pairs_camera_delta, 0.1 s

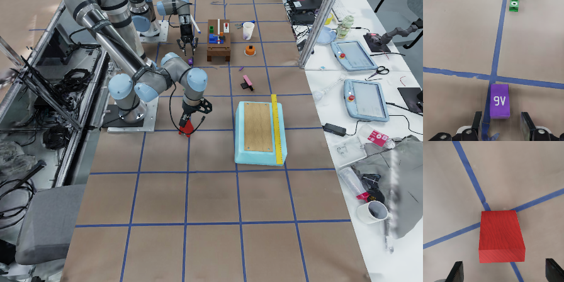R -122 -107 1069, -23 40 89, -35 82 -46, 88. L -144 -566 1418, 9 92 39, -99 13 -7, 46. Camera 997, -1 -49 -87

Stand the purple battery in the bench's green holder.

R: rotation rx=+0.0 ry=+0.0 rz=+0.1 grip=-1 | L: position x=+3 y=+24 z=+12 rotation rx=+0.1 ry=-0.1 rz=+0.4 grip=+1
